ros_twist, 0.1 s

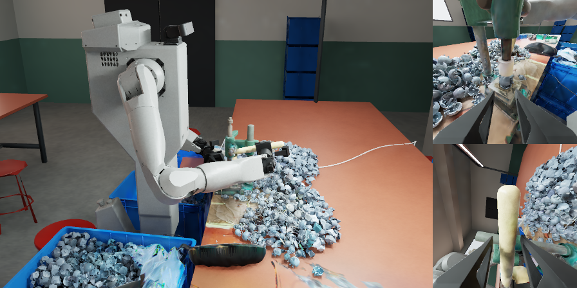R 492 32 262, -1 100 2, 20 2 -98, 51. L 286 166 101, 61 -77 -19, -78 -62 0, 38. Camera 466 -1688 899, -10 93 -34, 99 11 0

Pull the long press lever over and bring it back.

right_twist: {linear: {x: 0.024, y: 0.016, z: 0.017}, angular: {x: 0.03, y: -0.04, z: -0.07}}
right_gripper: {position: 0.052}
left_twist: {linear: {x: 0.000, y: 0.000, z: 0.000}, angular: {x: 0.00, y: 0.00, z: 0.00}}
left_gripper: {position: 0.040}
